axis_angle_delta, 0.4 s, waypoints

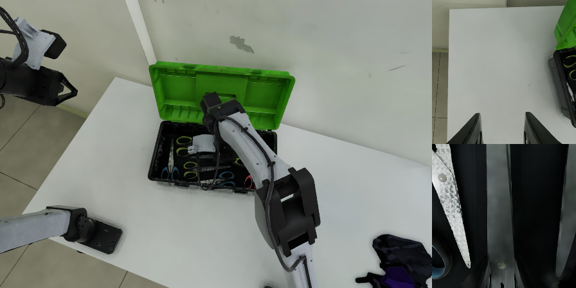R 345 2 36, 1 -3 -100, 94 35 0, 20. L 270 355 319, 50 2 -87, 0 -100 -2, 32. Camera 78 -60 718, 40 13 -91, 32 -95 0

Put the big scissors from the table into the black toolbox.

right position: 0.3 0.1 0.3; rotation: 0.95 0.31 0.11 0.9; gripper: 0.0
left position: 0.0 0.0 0.0; rotation: 0.20 -0.98 -0.01 0.1; gripper: 3.1
